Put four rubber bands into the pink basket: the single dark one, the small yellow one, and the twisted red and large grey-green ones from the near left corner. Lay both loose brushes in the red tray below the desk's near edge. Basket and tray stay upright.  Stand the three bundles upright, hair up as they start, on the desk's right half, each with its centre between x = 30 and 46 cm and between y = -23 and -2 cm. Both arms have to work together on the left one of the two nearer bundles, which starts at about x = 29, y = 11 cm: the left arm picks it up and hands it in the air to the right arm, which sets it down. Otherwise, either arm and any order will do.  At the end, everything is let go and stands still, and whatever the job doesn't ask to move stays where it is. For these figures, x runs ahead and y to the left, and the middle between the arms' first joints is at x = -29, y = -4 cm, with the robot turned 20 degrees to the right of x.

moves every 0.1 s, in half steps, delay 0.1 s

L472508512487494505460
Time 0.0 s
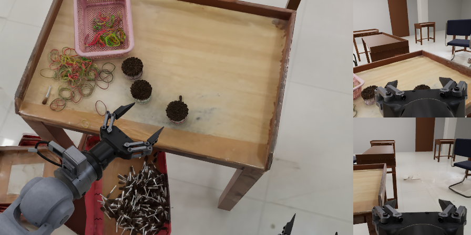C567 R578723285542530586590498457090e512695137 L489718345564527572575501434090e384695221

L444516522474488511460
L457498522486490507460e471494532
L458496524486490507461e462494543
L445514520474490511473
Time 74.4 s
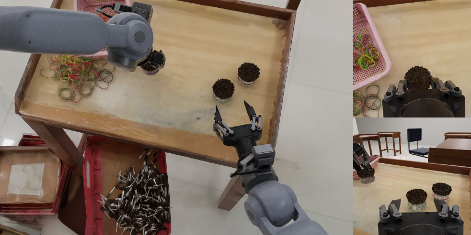C567 R538734360484535592598500517071e588680214 L488739391511593536595500470049e408622339

L576500505499520498500
L546498505500512500500
L543498508502512499500
L560500506500516500500
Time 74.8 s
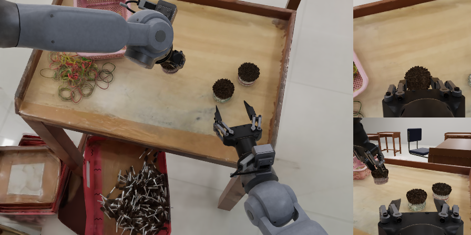C567 R538734360484535592598500517071e588680214 L501739392515593534591500459049e416623341

L573500503500518500500
L547496507502512499500
L534506507500512500500
L536514504500514500500
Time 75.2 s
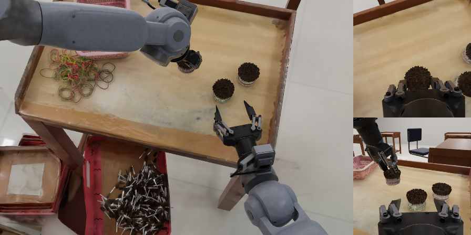C567 R538734360484535592598500517071e588680214 L512739392519593532586500450049e424624342

L539514503500512500500
L529512503500510500500e534492501
L518506504500506500500e525486499
L506506506502506499500
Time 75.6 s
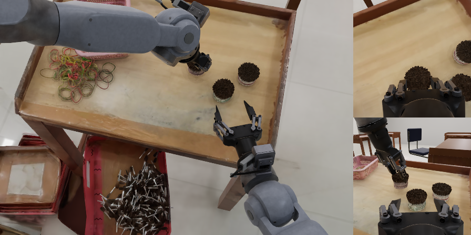C567 R538734360484535592598500517071e588680214 L519742392521593530582500443049e430625343

L505510507502506499500
L503514503500506500500
L503516501500506500500
L503514501500506500500e516490498
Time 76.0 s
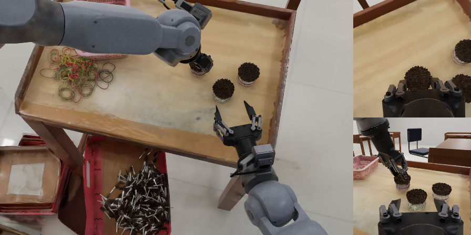C567 R538734360484535592598500517071e588680214 L520744392523593530579500439049e433624343

L503516501500506500500e521488499
L502506506
L498500507
hold
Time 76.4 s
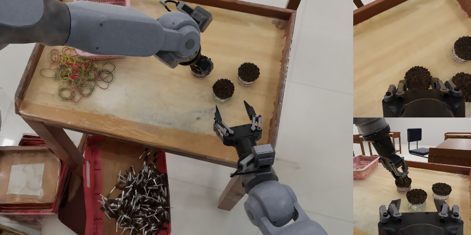C567 R538734360484535592598500517071e588680214 L521747392524593529577500437049e435623342

hold
hold
L499498503500502500524
L499498503500502500524
L499498503500500500519
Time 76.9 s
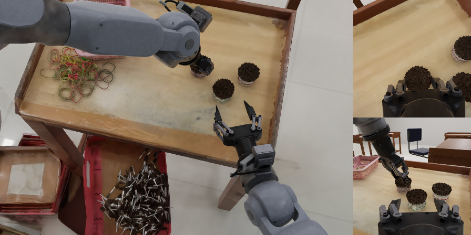C567 R538734360484535592598500517071e588680214 L521747392524593529577500436060e435623342

L501498502500500500506
L494470496e497468497
L490440489e483446495
L490406484
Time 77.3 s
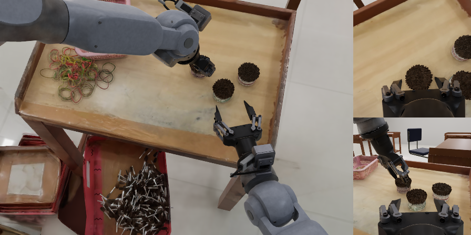C567 R538734360484535592598500517071e588680214 L520743392524593529577500436072e434620342

L482398481
L491434486
L500476494
L498502494
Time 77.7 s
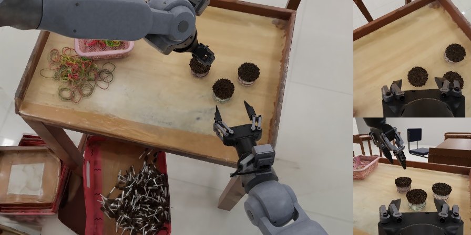C567 R538734360484535592598500517071e588680214 L518728389524592529577500436072e428610340

hold
hold
hold
hold
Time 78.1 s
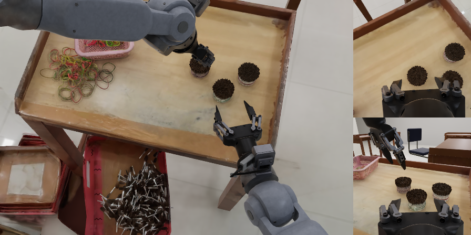C567 R538734360484535592598500517071e588680214 L518728389524593529577500436072e428610340

hold
hold
hold
hold
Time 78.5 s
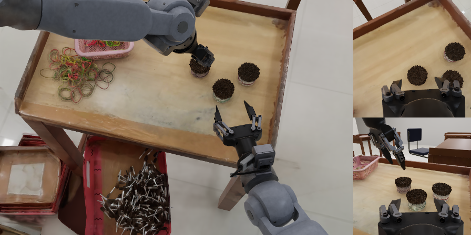C567 R538734360484535592598500517071e588680214 L517728389524593529577500436072e428610340

hold
hold
hold
hold
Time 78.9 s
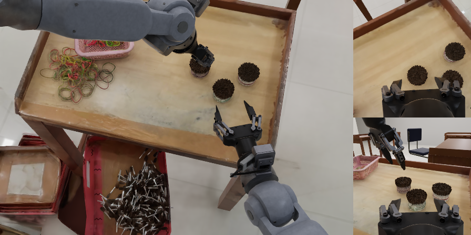C567 R538734360484535592598500517071e588680214 L517728389524593529577500436072e428610340

done
